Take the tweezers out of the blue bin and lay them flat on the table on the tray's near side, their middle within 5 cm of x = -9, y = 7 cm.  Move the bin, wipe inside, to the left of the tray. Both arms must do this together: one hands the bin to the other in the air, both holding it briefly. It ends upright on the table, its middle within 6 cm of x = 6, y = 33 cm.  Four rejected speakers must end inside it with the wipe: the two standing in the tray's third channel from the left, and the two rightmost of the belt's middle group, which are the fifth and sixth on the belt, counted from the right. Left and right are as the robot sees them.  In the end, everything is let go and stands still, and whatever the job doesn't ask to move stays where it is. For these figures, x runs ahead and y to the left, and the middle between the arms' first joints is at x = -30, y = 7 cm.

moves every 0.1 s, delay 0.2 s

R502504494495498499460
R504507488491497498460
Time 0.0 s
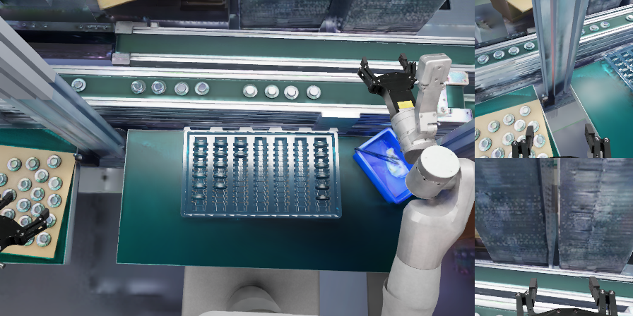C577 R570689346488530595599502512071e581711218 L401692273530560574593500462070e408655150

R512510477484495495465
R516518465476492493484
R514505480487495494494
R518519468478492490500e611427498
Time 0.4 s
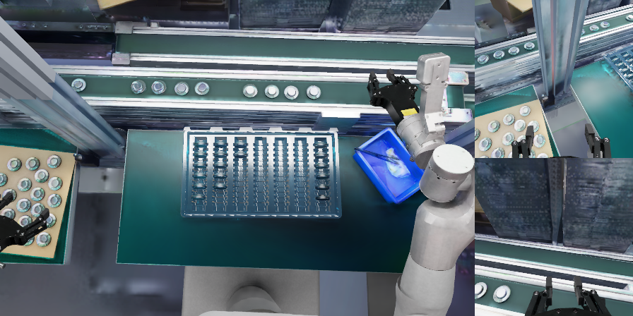C577 R571693339481548586598503519025e592706219 L401692273530560574593500462070e408655150

R524529455469489487500e616396500
R531535447469483481500e604387493
R539539442471479477500e587385487
R546533452484476475500e560395478
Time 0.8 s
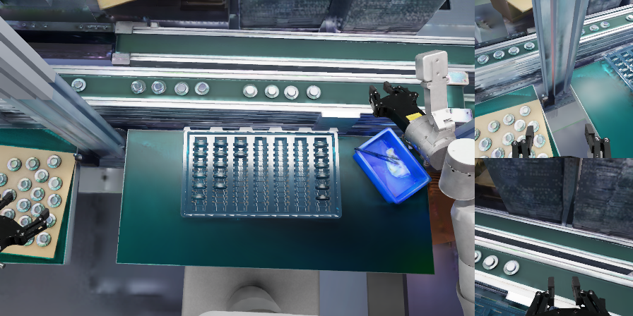C577 R569700328471567568593502537024e618687218 L401692273530560574593500462070e408655150

R534523468497474480500
R518524469500471483500
R515525468499472484500
R511523471499473486500
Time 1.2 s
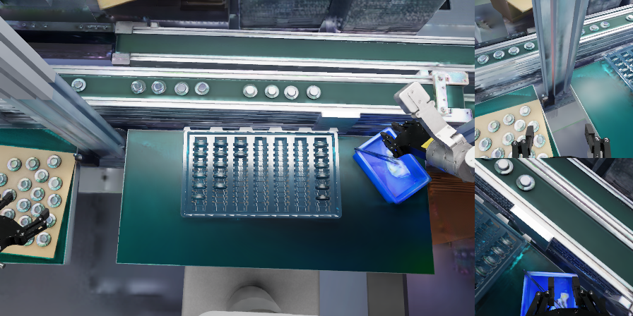C577 R580713312472583548569483570024e637656213 L401692273530560574593500462070e408655150

R509522473499474487500
R507516480499481491500
R504510486500488494500
R503505494500494497500
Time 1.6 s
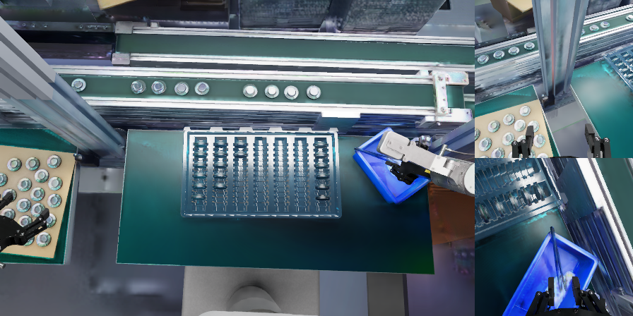C577 R583722301472589537535474590024e639649209 L401692273530560574593500462070e408655150

R501502497
hold
hold
hold
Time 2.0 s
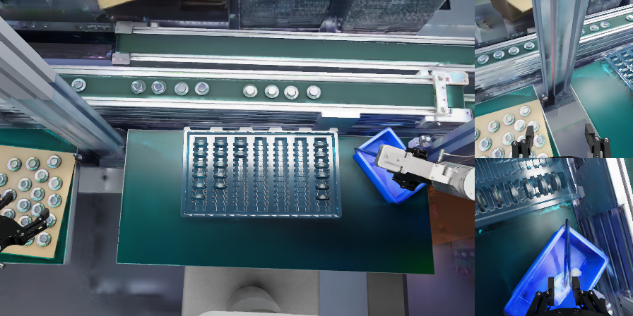C577 R584723299472589535530473592024e639648208 L401692273530560574593500462070e408655150

R497503505502499504500
R494505509503497509500
R491514513503495513500
R489520518505495516500
R491526512502497511500
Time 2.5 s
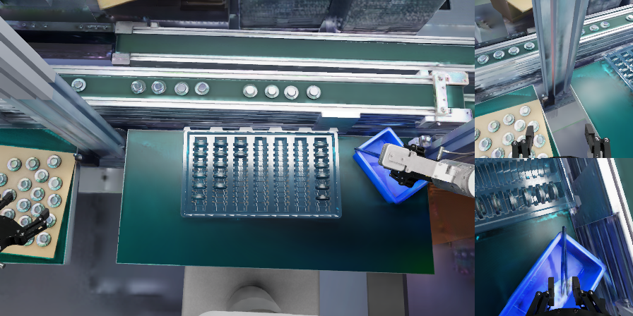C577 R581724304460583538528472592024e639650209 L401692273530560574593500462070e408655150

R495528505500499504500
R495519502
R497512500
R499505500500500501476
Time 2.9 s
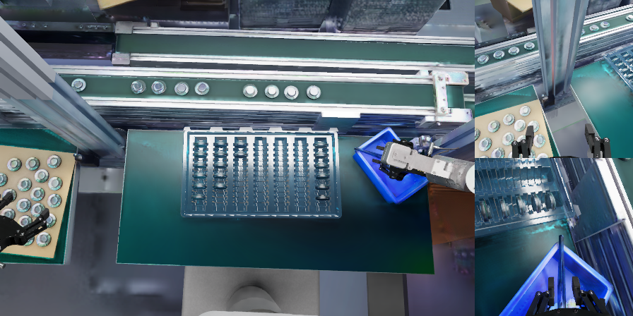C577 R579733307451578538528472592024e638656211 L401692273530560574593500462070e408655150

R499502500500500501476
R500501500499501500486
R499501500499501500490
R499501500500500500490
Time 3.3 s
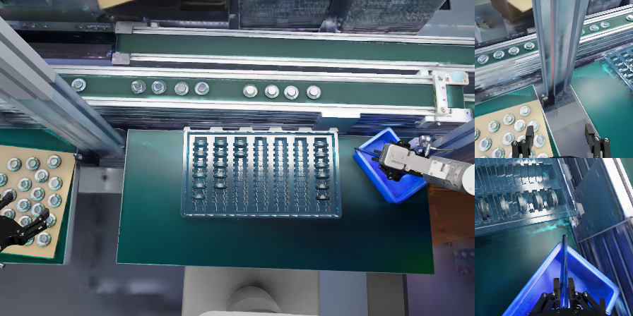C577 R579734307450578538528473592011e637657212 L401692273530560574593500462070e408655150

R499500500500500500490
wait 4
R501494499
R501488497
R499476492
